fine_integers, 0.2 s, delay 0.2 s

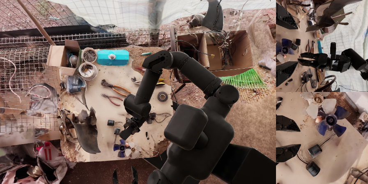R 267 145 64, 8 37 -93, 99 -14 3, 35. L 159 315 198, 72 -66 -22, -70 -68 -22, 86. Camera 216 101 1418, 10 -13 -99, -80 -60 0
26657,14477,6424,-21635,-18928,-4500,3485,15914,31511,19762,19672,-10424,17281,8550

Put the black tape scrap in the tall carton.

20910,13132,6606,-17303,-23583,-3079,3418,15918,31536,19749,19690,-10432,17283,8594
